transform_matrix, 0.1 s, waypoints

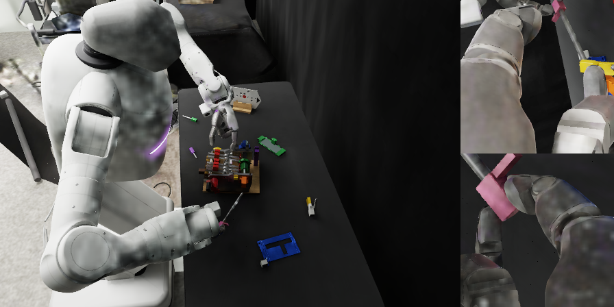R 292 -245 92, 73 41 -55, 67 -59 44, 12, tips -41 -84 194, -41 -104 194, -24 -78 97, -5 -82 91, 16 -87 80. L 318 28 185, -51 -72 -47, 78 -16 -60, 48, tips -50 67 199, -48 124 199, -25 77 99, -5 79 94, 14 83 85. Camera 259 -829 1058, 8 68 -73, 99 -12 0
right matrix: 0.148 0.671 0.727 0.292 0.693 -0.594 0.407 -0.245 0.705 0.444 -0.553 0.092; gripper: 0.012; thumb: -0.041 -0.084 0.194; index: -0.041 -0.104 0.194; middle: -0.024 -0.078 0.097; ring: -0.005 -0.082 0.091; little: 0.016 -0.087 0.080
left matrix: -0.356 0.781 -0.513 0.318 0.679 -0.160 -0.716 0.028 -0.641 -0.604 -0.473 0.185; gripper: 0.048; thumb: -0.050 0.067 0.199; index: -0.048 0.124 0.199; middle: -0.025 0.077 0.099; ring: -0.005 0.079 0.094; little: 0.014 0.083 0.085

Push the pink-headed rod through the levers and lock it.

right matrix: -0.054 0.794 0.606 0.296 0.764 -0.358 0.537 -0.236 0.643 0.492 -0.587 0.095; gripper: 0.000
left matrix: -0.599 0.702 -0.385 0.309 0.566 0.031 -0.824 0.013 -0.567 -0.711 -0.416 0.182; gripper: 0.049; thumb: -0.049 0.068 0.199
